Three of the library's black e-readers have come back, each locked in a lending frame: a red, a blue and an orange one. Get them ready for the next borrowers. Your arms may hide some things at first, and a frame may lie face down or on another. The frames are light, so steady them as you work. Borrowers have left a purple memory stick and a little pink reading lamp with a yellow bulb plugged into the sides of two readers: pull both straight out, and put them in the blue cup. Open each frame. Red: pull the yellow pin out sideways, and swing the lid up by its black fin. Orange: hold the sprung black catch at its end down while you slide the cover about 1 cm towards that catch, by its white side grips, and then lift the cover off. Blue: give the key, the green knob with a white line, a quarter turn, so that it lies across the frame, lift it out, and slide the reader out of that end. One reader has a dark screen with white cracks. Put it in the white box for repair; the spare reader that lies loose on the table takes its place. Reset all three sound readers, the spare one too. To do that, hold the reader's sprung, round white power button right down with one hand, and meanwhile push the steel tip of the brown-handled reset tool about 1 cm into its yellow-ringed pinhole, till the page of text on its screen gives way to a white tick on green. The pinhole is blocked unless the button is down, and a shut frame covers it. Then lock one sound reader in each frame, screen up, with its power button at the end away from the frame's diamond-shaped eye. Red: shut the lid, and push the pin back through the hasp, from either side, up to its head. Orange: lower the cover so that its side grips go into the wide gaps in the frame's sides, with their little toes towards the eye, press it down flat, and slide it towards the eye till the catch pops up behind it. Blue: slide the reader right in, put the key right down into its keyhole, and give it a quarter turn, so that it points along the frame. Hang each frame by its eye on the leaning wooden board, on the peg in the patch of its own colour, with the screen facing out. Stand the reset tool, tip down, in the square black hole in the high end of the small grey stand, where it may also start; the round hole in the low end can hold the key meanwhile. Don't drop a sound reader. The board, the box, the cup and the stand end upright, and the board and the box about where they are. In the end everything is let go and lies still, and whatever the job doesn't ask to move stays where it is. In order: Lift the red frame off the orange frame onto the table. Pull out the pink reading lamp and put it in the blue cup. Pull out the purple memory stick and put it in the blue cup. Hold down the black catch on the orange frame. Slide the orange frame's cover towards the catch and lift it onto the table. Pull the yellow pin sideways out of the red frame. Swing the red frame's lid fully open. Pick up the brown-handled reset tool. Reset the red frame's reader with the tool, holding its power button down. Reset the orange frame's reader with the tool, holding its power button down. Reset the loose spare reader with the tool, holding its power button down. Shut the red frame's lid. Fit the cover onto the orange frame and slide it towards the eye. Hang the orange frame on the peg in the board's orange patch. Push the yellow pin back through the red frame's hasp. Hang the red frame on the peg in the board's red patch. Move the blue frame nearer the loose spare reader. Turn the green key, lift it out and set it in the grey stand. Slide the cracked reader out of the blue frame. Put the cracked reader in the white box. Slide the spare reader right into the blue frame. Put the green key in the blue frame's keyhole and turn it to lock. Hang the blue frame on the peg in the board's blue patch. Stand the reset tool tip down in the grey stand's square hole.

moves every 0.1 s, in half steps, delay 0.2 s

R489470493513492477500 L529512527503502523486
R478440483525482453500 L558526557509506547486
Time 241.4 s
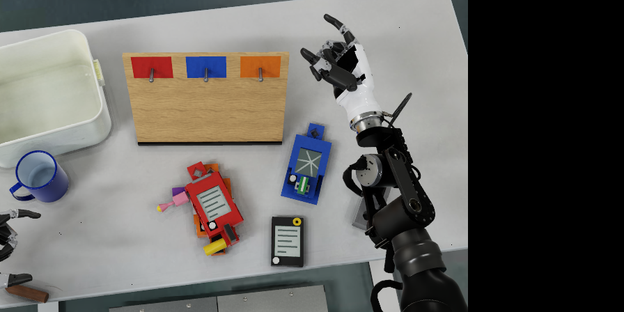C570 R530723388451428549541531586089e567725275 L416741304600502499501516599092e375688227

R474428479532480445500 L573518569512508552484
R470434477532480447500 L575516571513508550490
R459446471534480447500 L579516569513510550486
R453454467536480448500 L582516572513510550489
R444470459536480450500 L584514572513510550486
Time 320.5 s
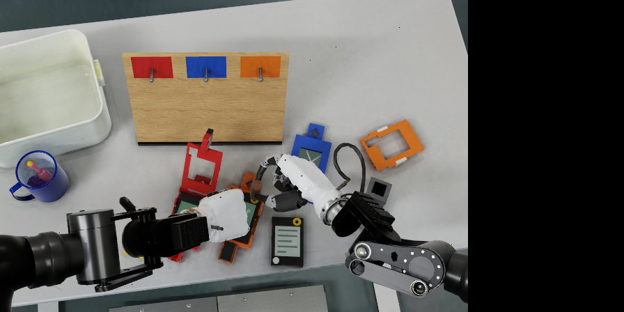C570 R505760332406533495494498600017e595703276 L487776317481598493593520531023e418688284

R502508496 L496506496
R502508496 L496506496
R502508496 L496506496
R502492496 L496506496
R504478496 L496506496
R504462498 L496494496
R502454498 L496482496
R529470489 L513470493501500494500
R555492476 L529464491503500490500
R557506474 L527472493503500490500
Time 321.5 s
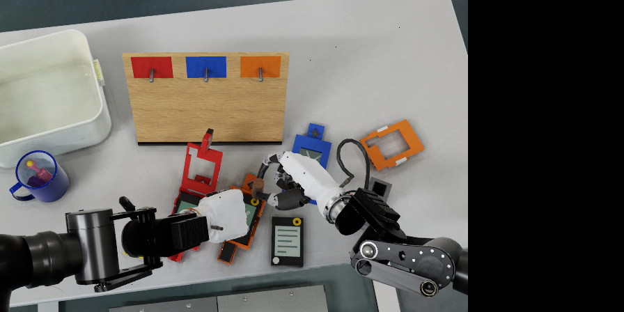C570 R506754330406533494494499600017e598699275 L487773316481598493593520531023e417687284

R557510472 L536488488506500487500
R564510469 L548500481506500481500
R570514468 L557510472504502478500
R544510481 L564510471504500478500
R517506492 L564510469504500478500
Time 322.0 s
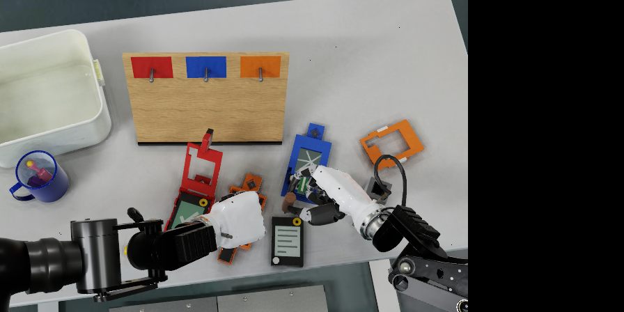C570 R520754324406533495494499600017e607694266 L497769313494600498595506532023e417689283

L556508470504502480500
L531506479501502488500
L526506485501500490500
L528504487503500490500
L528506485501502490500
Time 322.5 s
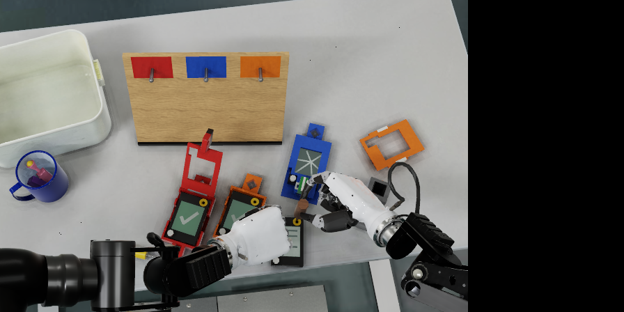C570 R524755322406533495494499600017e609692263 L509771309510600503594490532023e420698282

L523504491501500492500
L517504492501500494500
L515502492501500494500
L511502495
L511502495502500496500
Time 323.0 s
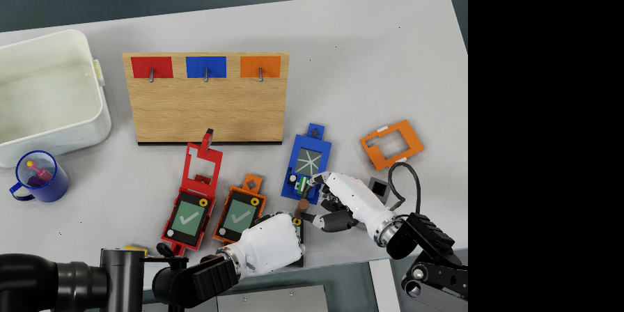C570 R524755322406533495494499600017e609692263 L515772306517599505594483531023e422702281

L513502495
L513502493500500496500
L509500495
L502502498
hold
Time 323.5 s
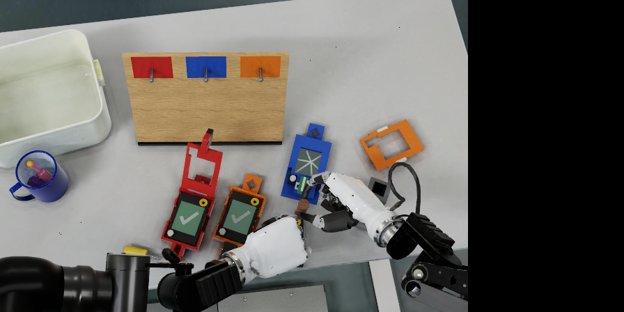C570 R524755322406533495494499600017e609692263 L518772305519598506593480531023e423704281

hold
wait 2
R502508498 L502508498
R504514496 L500514498
R504514496498500500490 L500514498
R502508500 L500508500
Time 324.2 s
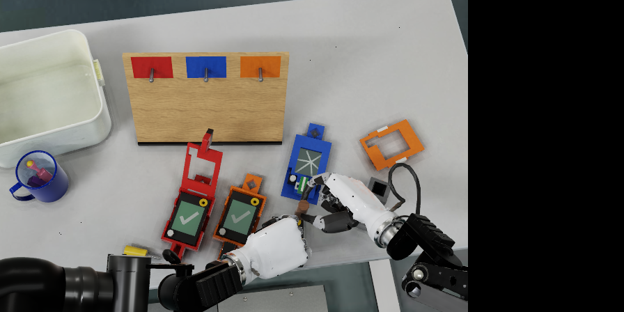C570 R525756321406533494494499600017e609692263 L518773305520598506593479531023e424704281

L500508500
L500510500
L500512498
L500512498
L500510498
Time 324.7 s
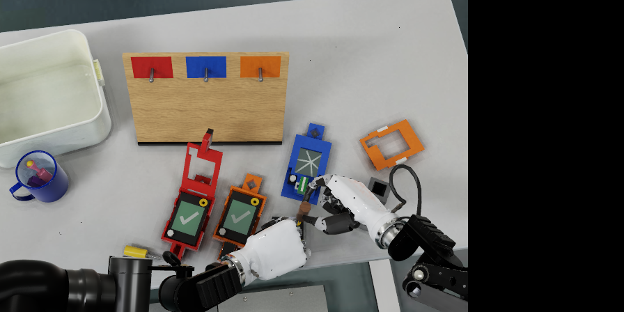C570 R525757321406534494494500600017e609693263 L518776305520598506593479531023e424706280

L500508498
L496508498
L496506498
L496506498e502494504
L494508497
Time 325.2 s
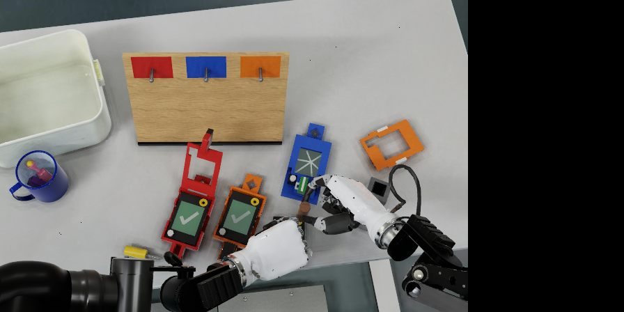C570 R525757321406533494494500600017e609693263 L519776305521598507593478531023e425706280

L494506497
L494506497
L496508498
R500506500 L496508498
R498512500 L494506497
R498514500 L494506497
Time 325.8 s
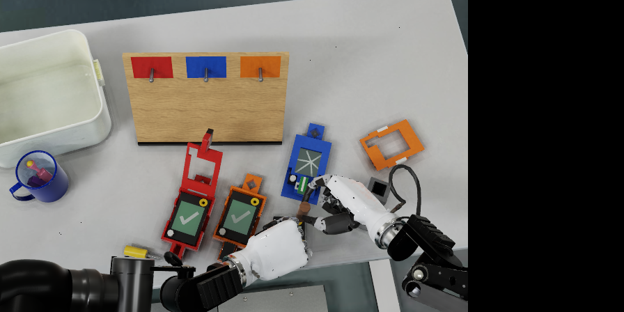C570 R525758321406533494494500600017e609693263 L519776305521598507593478531023e425706280

R500512500 L494508497
R502516498 L494508497
R498518496 L494506497
R498512496 L494506497
R500508496 L494508497
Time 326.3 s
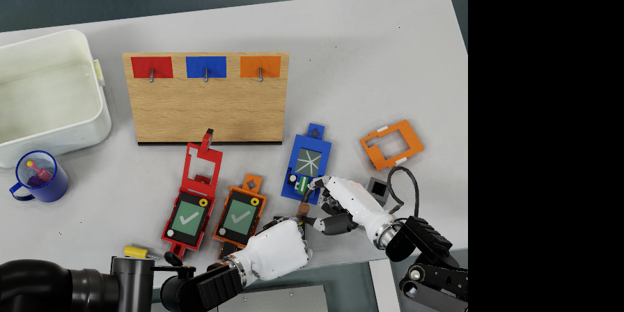C570 R525761322406533495494499600017e608695263 L519776305521598507593478531023e425706280

R503506494 L494508497
R503506494 L494506497
R502508496 L494506497
R502508496 L494508497
R502506496 L494508497
R502506496 L494506497
R502492496 L494506497
R502476496 L494508497
R502458498500498498490 L494508497
R500446502 L494508499
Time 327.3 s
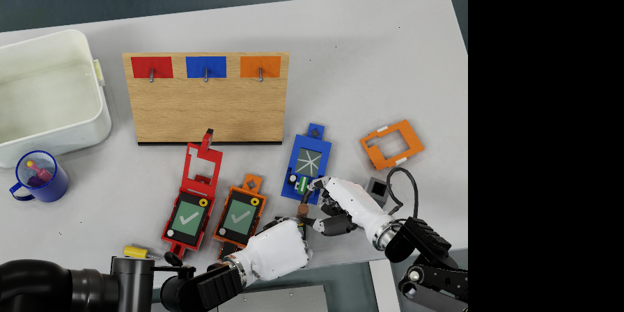C570 R525760321406534495494500600017e608694263 L519776305521598507593478531023e425706280

R532448518514492481490 L494496499
R559454529522484464490 L494482499
R569460534525482459490 L489440511502502502500
R567466534525482461490 L483404522506504503500
R571472534525480459490 L475392539512506503495
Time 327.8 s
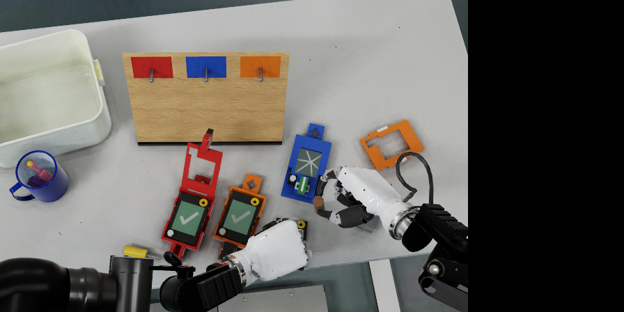C570 R533751323414550489484494599017e611684261 L518773305520598505593479531023e424703281

R577476535527480457490 L471394547513506506495
R582480537529478453490 L468400555515506508500
R588486538530476449490 L467404559515508508500
R586490538530478449490 L462422568517508510494
R583494535530478451490 L457436580521508510494
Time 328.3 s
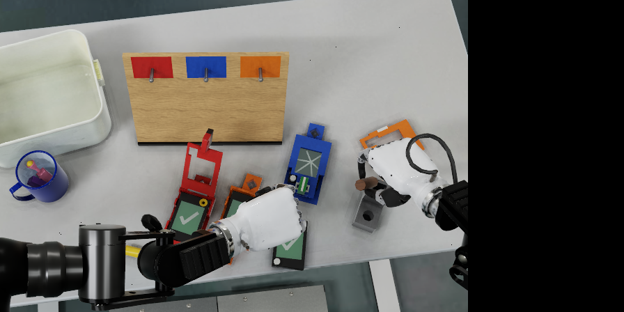C570 R553747331445583490459484590017e613676257 L512748314517598513595481523020e417686283

R577506531527478455490 L451460591523512511495
R575516531525480457490 L446478601525512513500
R568534526523482460490 L442498604525512513500
R560548525520482464490 L444508604525514513500
R554570520518484466490 L449528593523512513492
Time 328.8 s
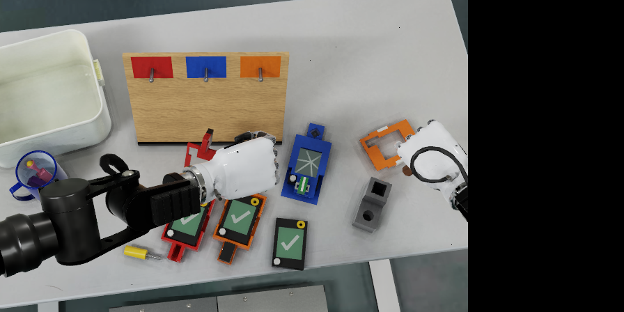C570 R576750340490599508433487573017e613676256 L499738338509594532599489506010e414676283

R550582520516484468490 L457542580519510510492
R549598516514484469490 L464564568515510510500e547528515
R550604518517484470490 L467578565515510510500e560542517
R527588507510490483490 L488560535510506503500
R504568498 L496558502500502500500
